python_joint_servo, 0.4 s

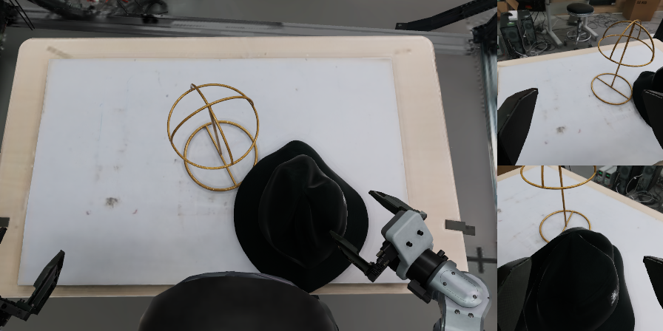R joints 9 -19 -21 -35 8 27 63, 221 -150 253, 65 65 -39, 71 -71 -1, 82. L joints 12 18 79 -40 -23 50 -83, 152 290 328, 91 -32 -27, -32 -94 5, 82. Camera 111 7 860, 29 1 -96, 3 -100 0
right.servo_j([0.160, -0.325, -0.365, -0.618, 0.142, 0.466, 1.091])
right.gripper.move(0.082)
left.servo_j([0.203, 0.321, 1.375, -0.699, -0.397, 0.880, -1.442])
left.gripper.move(0.082)

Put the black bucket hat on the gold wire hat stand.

right.servo_j([0.116, -0.329, -0.276, -0.568, 0.090, 0.438, 1.077])
